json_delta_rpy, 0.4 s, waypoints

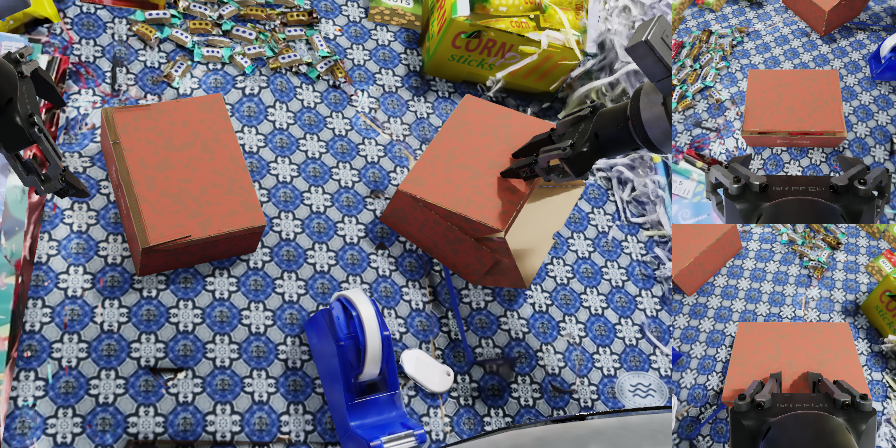R 471 -242 120, 28 32 -90, 77 -64 1, 30. L 467 220 132, 11 -51 -85, -98 -21 0, 101. Camera 7 217 855, 45 -28 -85, -13 -96 25

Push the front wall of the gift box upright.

{"right": {"position": {"x": 4.3, "y": 2.7, "z": -31.0}, "rotation": {"roll": 0.0, "pitch": -0.2, "yaw": -0.1}}, "left": {"position": {"x": -0.1, "y": -0.1, "z": -0.1}, "rotation": {"roll": 0.0, "pitch": 0.0, "yaw": -0.1}, "grip": 1.00}}
